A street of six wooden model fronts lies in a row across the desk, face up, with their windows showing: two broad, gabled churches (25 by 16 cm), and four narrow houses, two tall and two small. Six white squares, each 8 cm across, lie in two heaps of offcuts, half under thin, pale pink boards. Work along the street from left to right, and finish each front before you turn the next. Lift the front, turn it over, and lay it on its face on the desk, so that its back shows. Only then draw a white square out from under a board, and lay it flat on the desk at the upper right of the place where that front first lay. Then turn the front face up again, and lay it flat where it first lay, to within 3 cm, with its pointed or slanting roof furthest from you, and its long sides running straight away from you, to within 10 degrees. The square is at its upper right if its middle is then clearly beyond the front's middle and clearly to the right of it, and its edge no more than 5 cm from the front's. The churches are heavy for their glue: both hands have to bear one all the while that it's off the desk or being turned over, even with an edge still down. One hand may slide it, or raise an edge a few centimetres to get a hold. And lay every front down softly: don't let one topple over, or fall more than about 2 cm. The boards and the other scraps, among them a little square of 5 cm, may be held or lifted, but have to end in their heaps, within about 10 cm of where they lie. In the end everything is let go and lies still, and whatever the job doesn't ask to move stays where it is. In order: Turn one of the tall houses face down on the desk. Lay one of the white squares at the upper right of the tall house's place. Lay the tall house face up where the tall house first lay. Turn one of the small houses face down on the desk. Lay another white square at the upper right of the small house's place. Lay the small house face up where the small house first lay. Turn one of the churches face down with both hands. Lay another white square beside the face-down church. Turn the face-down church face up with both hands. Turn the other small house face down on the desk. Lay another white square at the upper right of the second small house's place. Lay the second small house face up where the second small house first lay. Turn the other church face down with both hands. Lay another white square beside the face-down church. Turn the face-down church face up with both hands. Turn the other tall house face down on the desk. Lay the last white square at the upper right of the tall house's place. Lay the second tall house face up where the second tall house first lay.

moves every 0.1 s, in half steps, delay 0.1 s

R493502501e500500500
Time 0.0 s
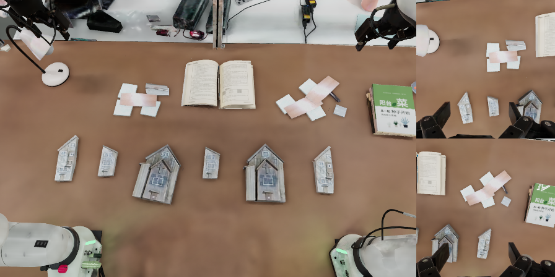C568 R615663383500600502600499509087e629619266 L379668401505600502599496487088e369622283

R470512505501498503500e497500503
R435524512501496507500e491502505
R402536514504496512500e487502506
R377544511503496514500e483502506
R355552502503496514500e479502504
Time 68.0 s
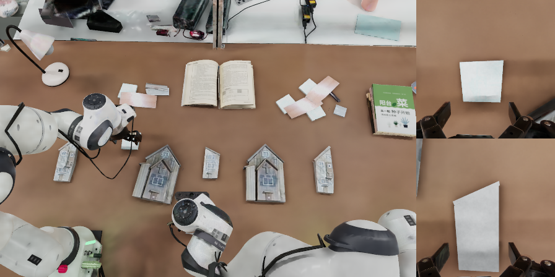C568 R482783273501600500600499501087e570646236 L409775355500600500600500495087e380622283

R496512498
R496506498
R498502499499498502460
R497502501499500502460
R498502499500500500460
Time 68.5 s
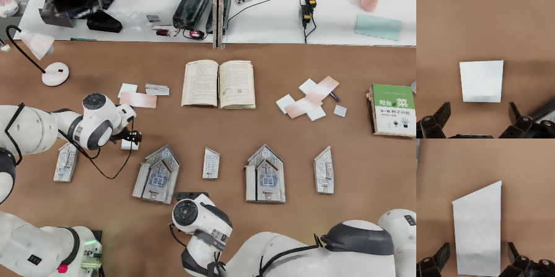C568 R481785273500600500600500502080e569648236 L409775355500600500600500495087e380622283

R498502499500500500460
R498502499500500500460
R500502500500500500460
R500482500500500500460
R500462500500500500460
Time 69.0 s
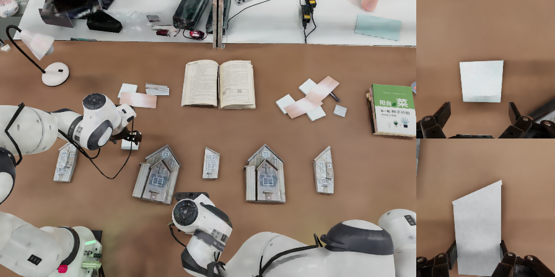C568 R481785273500600500600500502063e569647237 L409775355500600500600500495087e380622282

R496436509499500502490 L505492498500500489500
R495428517500500504490 L510482496499500476500
R496440520 L510480491499500471500
R489450528501500509490 L512478492499500471500
R480454539501500513490 L521478491499500470500
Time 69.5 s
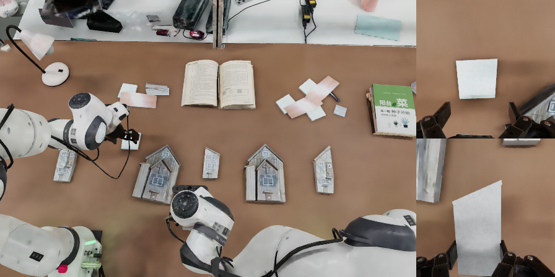C568 R479770277496600500600504501063e574641238 L410771354514599500599486496087e377621279

R485464537500500511490 L516482493500500474500
R487472532498500510490 L514480493500500472500
R478472528499500513490 L518474492498500467500
R475466540500500515490 L523466492499500459500
R477464540499498513490 L517466494501500461500
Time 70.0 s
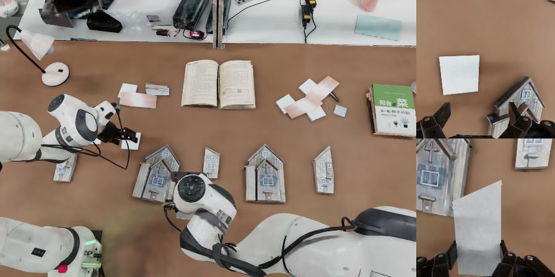C568 R474761287485599501599515501062e577638242 L415765352541591500591459497087e374619275

R476464538498498514490 L520470493501500461500
R476466538498500514490 L518470492501500461500
R478466539498500514490 L517468494501500461500
R476466538499500513490 L517468494501500461500
R474466537501500513490 L520468493501500461500
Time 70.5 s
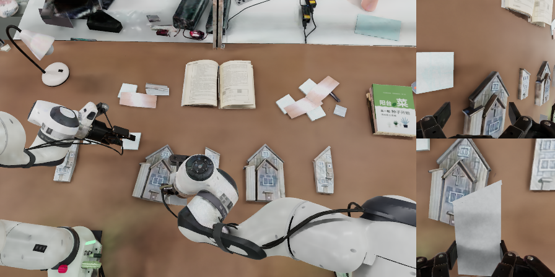C568 R468752298473596500596527501062e579637247 L419757350569572499572431497087e371619274

R476466538500500515490 L517472496501498461500
R476466538498500514490 L517472496501498461500
R477464540498498514490 L517470496501500461500
R473464539500498517490 L516468498501500461500
R474466537500500522490 L515470500501500461500
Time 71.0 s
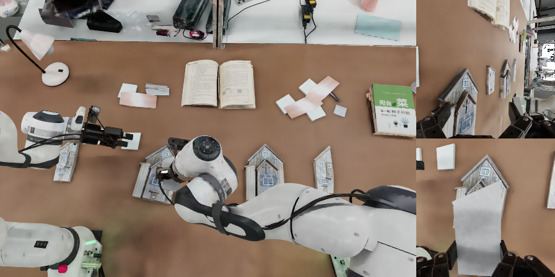C568 R461743309461592500592539501062e579636252 L423749347590544499544410498087e367621280

R474468537500500526490 L516470498501500461500
R474466537499500530490 L516470498501500461500
R472466538499500534490 L513468499501498461500
R472468538500498537490 L513468499500498463500
R473470534499498539490 L514470497500498463500
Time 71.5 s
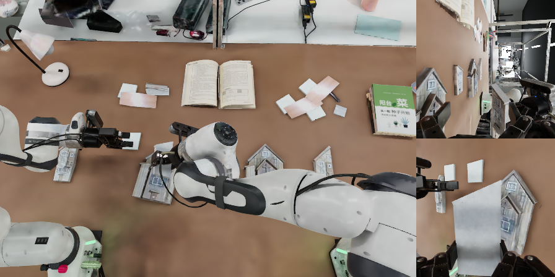C568 R454735320439579501579561500062e581636259 L427740345599510499510401500087e364626292

R473470534499500540490 L515468500501500461500
R471472534501500541490 L513470499501500461500
R470474531501500541490 L513470501501498461500
R468474532501500541490 L513468499501498461500
R466474536501502541490 L514470497501498461500
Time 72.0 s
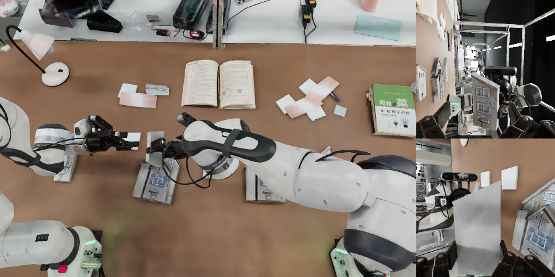C568 R447728328415552500552585500062e581638268 L431732343597476499476403501087e361635305

R465488523500502526490 L526476504502498479500
R469502507502500512490 L534484507502498494500
R471502497 L536480506
R487498501 L528484505
R498498506 L520492504
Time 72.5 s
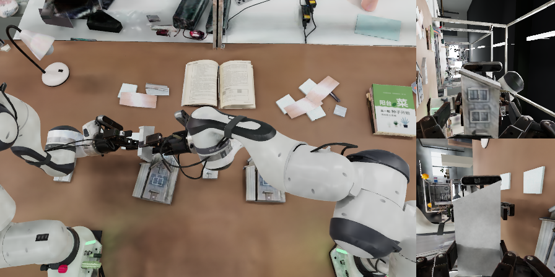C568 R440726332407538500538593500062e578643272 L438726342593464499464407500087e361639309

L517492505
L516492504
L513494505
L510494506
L513494505
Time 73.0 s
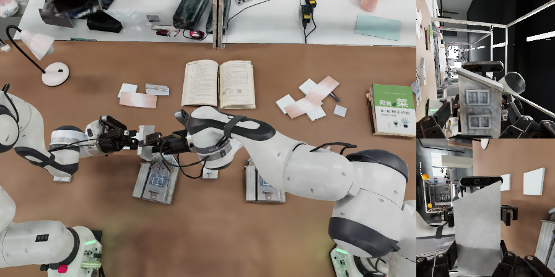C568 R440726333407537501537593500062e578643273 L442725342593464499464407500087e363638308

L513494505
L509496504500498500460
L502496505500498500460
L500496504501498498460
L501498507501498498460
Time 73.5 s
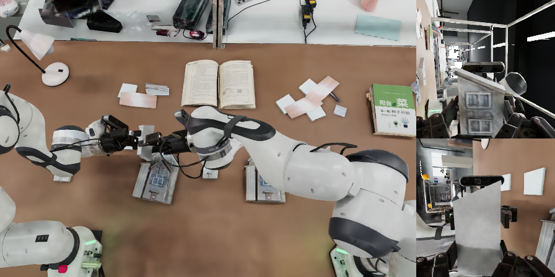C568 R440726333407537501537593500062e578643272 L444724342593464499464407501069e364637308

L502500505500498500460
L502500505500498500460
L500500504500498500460
hold
hold
hold
R497500497
R497500497
R497500497
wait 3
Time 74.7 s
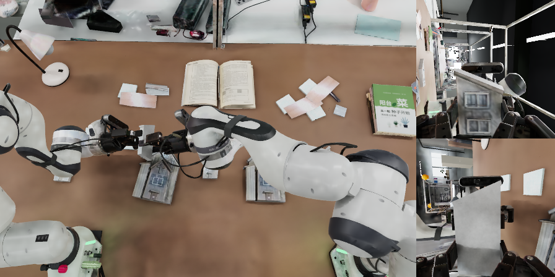C568 R440726333407538501538593500062e578643272 L444724342593464500464407500064e364637308

hold
R499500497499500502525
R499498497499500502525
R499498497499500502525
R505502504501500498519
R521500511501502498510 L485504494
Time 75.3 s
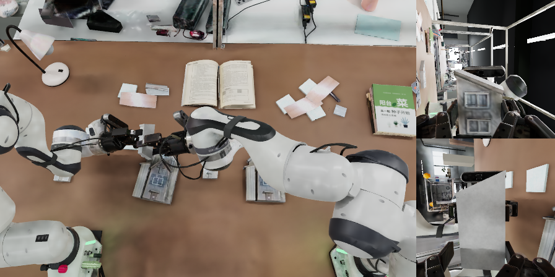C568 R439725331407537500537593500081e579643272 L444724343593464501464407500064e363637308

R533494505 L472510495
R543504494500502496500 L453520498501502509490
R546520488499504491500 L450526497501502520490
R535542482498504488500 L456526497501502530490
R526546483498504488500 L464526494500500537490
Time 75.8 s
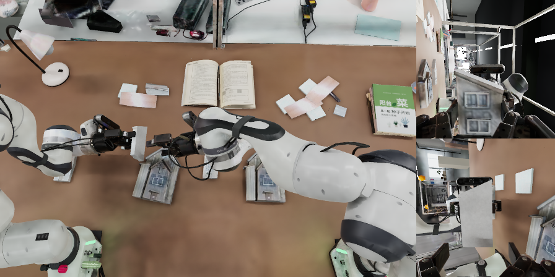C568 R448728331409541501541591498087e582639271 L435730343596474500474404500064e361636305

R521550485499506487500 L468528494499500539490
R520550487501506487500 L469526492500502537490
R518550483500506489500 L468526494500502537490
R519550484498506488500 L467526495500502537490
R520550487499506487460 L468526494500500537490
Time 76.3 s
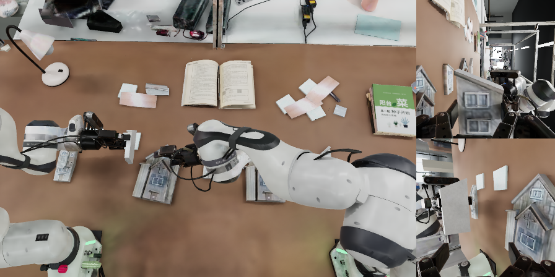C568 R453741325414551505550586495087e580639268 L426738343600509500509400500064e362625290

R519548486499506487460 L471526492500500537490
R519550486501506487460 L471528492499500539490
R519552486500506489460 L470526494499502539490
R519550486500506489460 L467526495500502537490
R519550486501506487461 L467528495500500537490
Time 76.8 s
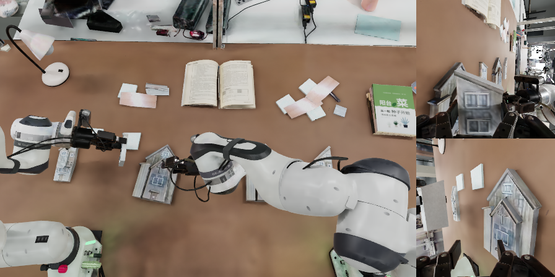C568 R458754321420560508559580492053e577642267 L418745343591543500543410499064e365619274

R519550486501508487470 L468528494500500537490
R518550483500508489479 L471526492499502539490
R519550486500506489488 L467528495498502538490
R520550489501506487500 L467528497500500537490
R510528496501504492500 L465528495500500537490
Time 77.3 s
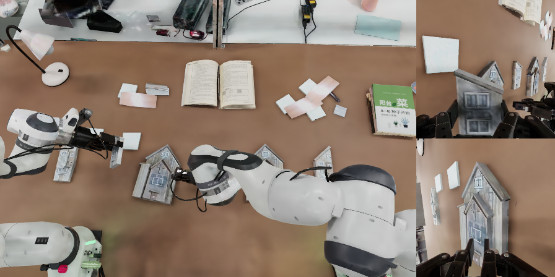C568 R463767315428568512567573488019e573645264 L409753343571571500571429499064e368617264

R500508500 L466526493499500539490
R501496509 L467526495499500539490
R504500506 L467528497499500539490
L465528495499502539490
L465526497499502539490
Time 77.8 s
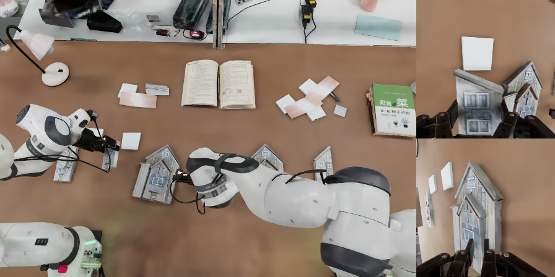C568 R463769315430570513569572487019e572647264 L400761342542591500591458499063e371616261

R503500503 L463530496500500537490
R503500503 L462534498499500539490
L464542498500500537490
L467544502499500534490
L475552498498500525490
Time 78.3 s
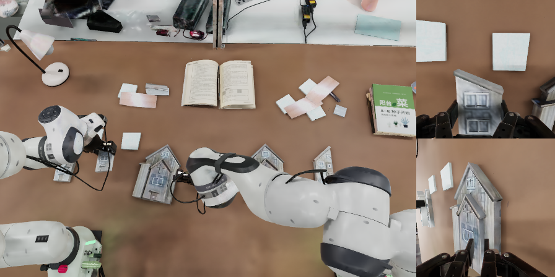C568 R464769315430570513569572487019e572647264 L391770341510600500599490498063e373617265

L482556501500500517490
L492550503501500507490
L495542502
L497528503
L499522502
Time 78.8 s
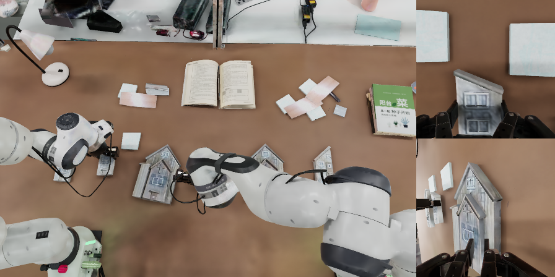C568 R464769315430570513569571487019e572647264 L388782341500600500600500499063e369621281

L500514500
L498512499
L497506501
hold
L500500500500500500524
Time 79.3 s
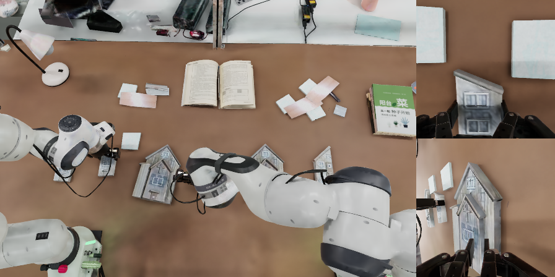C568 R464769315430570513569571487019e572647264 L388785342500600500600500499063e368623285

L499500497500500500524
L499500497500500500524
L500500500500500500516
L500476500500500500507
L500456500
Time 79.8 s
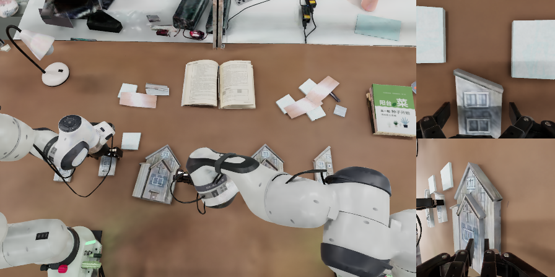C568 R464769315430570513569571487019e572647264 L388785342500600500600500499088e368622284

L497450497
L498474495
L500486496
L499484497
L501476498
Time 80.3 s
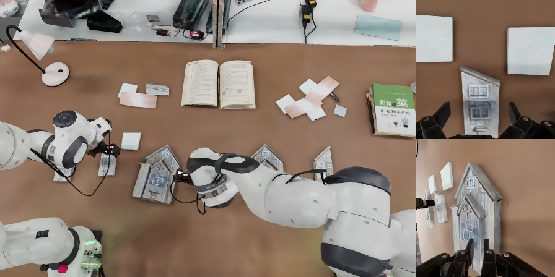C568 R464769315430570513569571487019e572647264 L388776342500600500600500499087e371619274

L501480498
L501486498
L499488497
L499484497
L499484497
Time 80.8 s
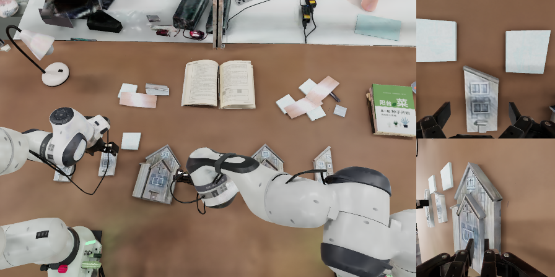C568 R464769315430570513569572487019e572647264 L388772342500600500600500499087e373618268

L499492497
L501498498
hold
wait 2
L520500487493502486500
L542500476486502471500
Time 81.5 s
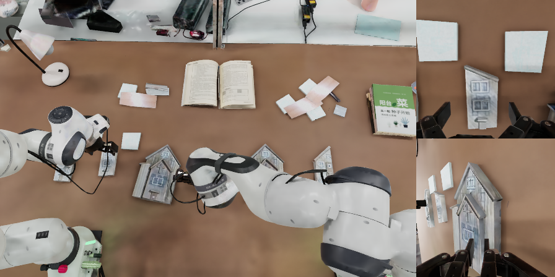C568 R464769315430570513569572487019e572647264 L389770341501600499600499498087e373617266

L554498472483502463500
L549498475485502464500
L548498476484504465500
L548498476486504464500
L550498477486502466460
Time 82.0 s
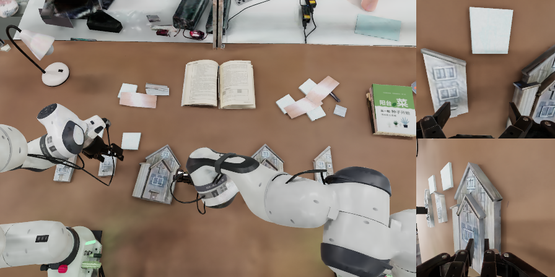C568 R464769315430570513569572487019e572647264 L401770334531594485595468499087e372618269

L549500475486502466460
L544500477487502469460
L535500484490500472460
L527498487492500477460
L516498493494500489460
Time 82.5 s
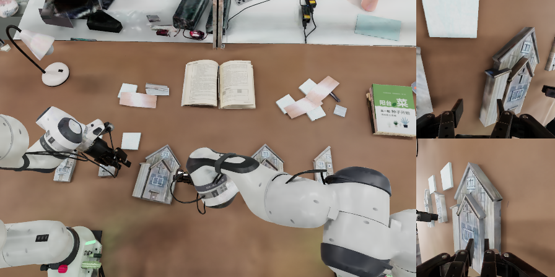C568 R464769315430570513569572487019e572647264 L413770327556579474582443503050e370620276

L512500496495502491460
L514500493496502490465
L514500493496500488475
L510500496497500490485
L511498494496500490494
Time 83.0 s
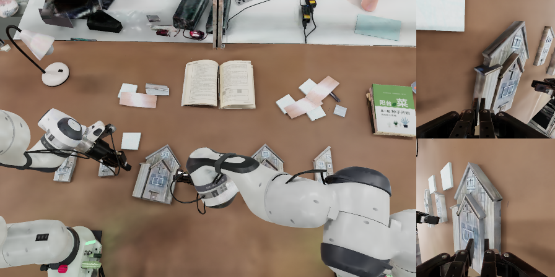C568 R464769315430570513569572487019e572647264 L417769325563572470576436505003e369621281

L513500494496500490500
L510502496497500492500
L505500498
hold
hold
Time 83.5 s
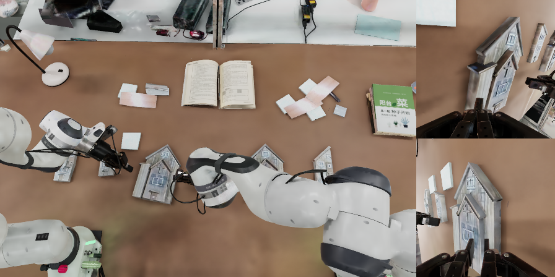C568 R464769315430570513569572487019e571647264 L419769324567567468572431507000e369622284

hold
R496520500 L503518497
R493538501 L508538497
R490546503 L508548497
R491536505 L506538500
R493520506 L503524503
R495518502 L504520502
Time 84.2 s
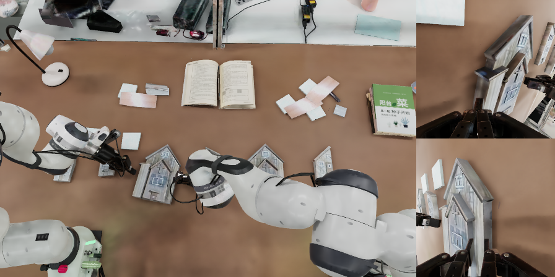C568 R463777315430570513569571487019e568652264 L420777323567567468572431507000e368626292

R495516502 L504518502
R495514502 L502514501
R494506504 L504506502
R492502503 L506502500
R490500503 L509502499
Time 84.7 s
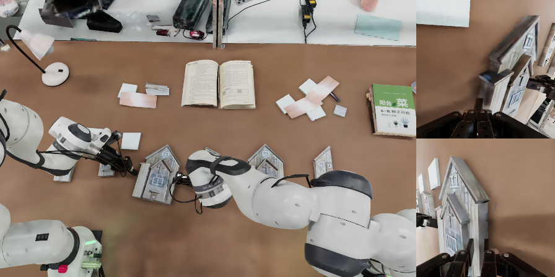C568 R462780316430570513569571487019e566654264 L421780323567567468572431507000e368628295

R490504503 L509502499
R490504503 L510502497
R488500502 L510500497
R488498502 L510498497
R484496502 L514496497
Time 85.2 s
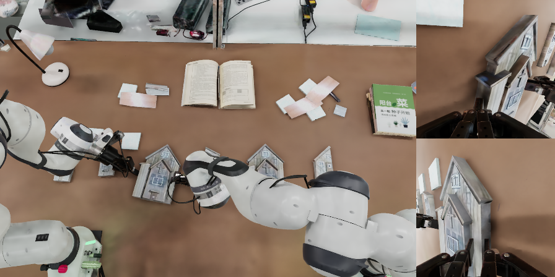C568 R460780316430570513569571487019e565655264 L423780323567567468572431506000e368627295

R484496502 L514496497
R484496502 L515498495
R484496502 L515496495
R484496502 L515496495
R484496502 L515496495
R484496502 L515496495
R484496502 L515496495
R484496502 L515498495
R484496502 L515496495
R484496502 L515496495
R484496502 L515496495
R484496502 L515496495
R484496502 L515496495
R484490502 L515490495
R484482502 L515482495
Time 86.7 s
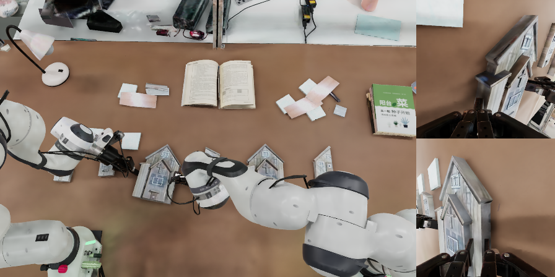C568 R460780316431571513570570487019e566655263 L423780323566568469573432506000e368627294

R488462504501498518500 L519464495496496483500
R490442503504498534500 L522450494493490469500
R497422507506496543500 L526438495492486462500
R501414507508494540500 L529432497493488465500
R507404505507494537500 L536416495495488465500
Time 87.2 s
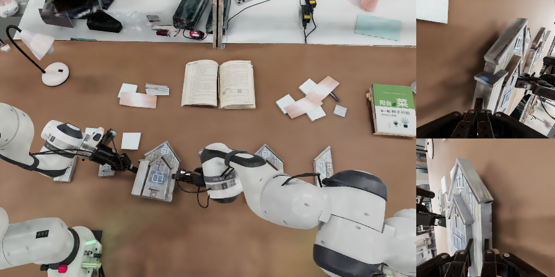C568 R462770317418556514555583490019e571647262 L425769324580553472558419514000e365626291

R506392507507494542500 L536404495495486465500
R508394507507494542500 L535406493495486465500
R508402507506494539500 L537412493495486465500
R502418505506494539500 L533430494496486466500
R498426504506494539500 L528442494496488466500
